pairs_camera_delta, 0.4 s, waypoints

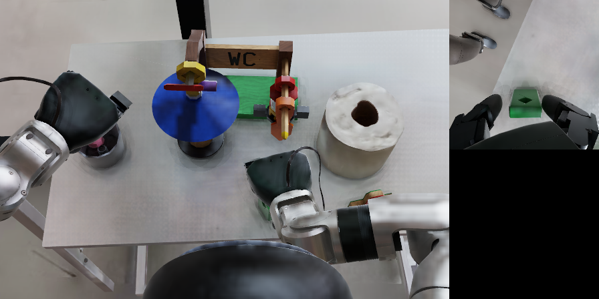R 67 83 778, -3 49 87, -45 -78 43, 49, tips -16 55 133, -17 114 130, -50 44 61. L -184 -25 699, -8 32 94, 73 -62 28, 39, tips 29 62 122, 32 108 128, 53 42 46. Camera 766, -3 -46 -89

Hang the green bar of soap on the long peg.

R: position x=+1 y=-2 z=+0 rotation rx=+2.8 ry=+3.2 rz=-1.7 grip=+6 index index_x=+0 index_y=-1 index_z=+0 middle middle_x=+0 middle_y=+0 middle_z=+0 | L: position x=+0 y=+0 z=+0 grip=+6 thumb thumb_x=+0 thumb_y=+1 thumb_z=+0 index index_x=+0 index_y=+0 index_z=+0
